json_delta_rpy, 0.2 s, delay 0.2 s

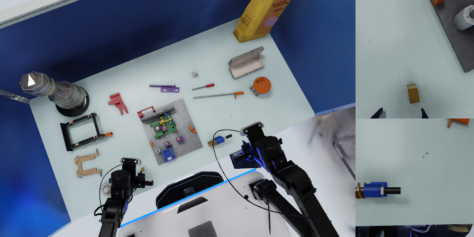R 221 -282 194, 47 -1 -88, -1 -100 0, 21. L 265 155 69, 31 -27 -91, -44 -89 11, 30. Camera 284 -35 968, 14 -6 -99, -37 -93 0

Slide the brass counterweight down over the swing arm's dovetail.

{"left": {"position": {"x": -0.1, "y": 2.2, "z": -1.0}, "rotation": {"roll": -0.3, "pitch": -1.0, "yaw": -8.2}}}
